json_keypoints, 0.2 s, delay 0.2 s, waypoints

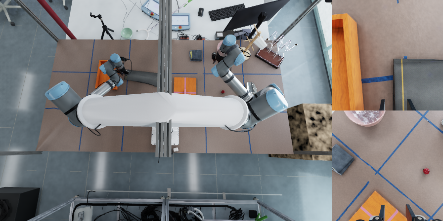R 513 -421 342, 0 1 -100, -77 -64 0, 39. L 563 422 42, 0 1 -100, -12 -99 -1, 40. Camera -175 -30 1576, 23 1 -97, 1 -100 -1
{"right": {"points": [513.6, -421.7, 461.6, 536.2, -401.8, 341.7, 490.4, -439.5, 341.5]}, "left": {"points": [563.1, 421.6, 162.4, 559.3, 392.9, 42.2, 566.6, 452.1, 42.6]}}

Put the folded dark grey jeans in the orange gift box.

{"right": {"points": [514.0, -420.8, 461.7, 536.0, -402.0, 341.5, 490.5, -439.7, 341.8]}, "left": {"points": [563.7, 421.7, 159.1, 560.1, 393.0, 38.9, 567.4, 451.7, 39.2]}}
